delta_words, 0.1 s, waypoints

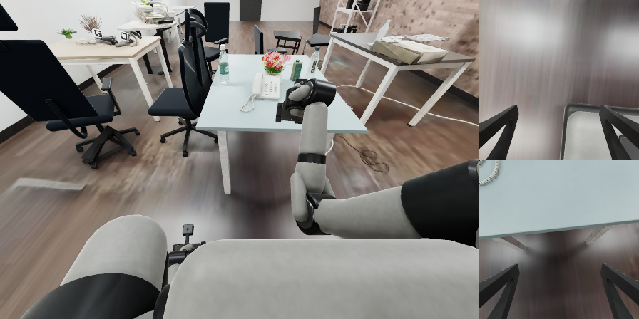R 201 358 562, 10 73 67, 99 0 -15, 89. L -216 839 240, -4 91 42, 100 0 9, 89. Base. Camera 474, 0 72 69, 100 0 0

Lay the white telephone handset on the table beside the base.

R left 4 up 8 away 3 ccw 1 L down 3 near 3 tipleft 1 B500500500
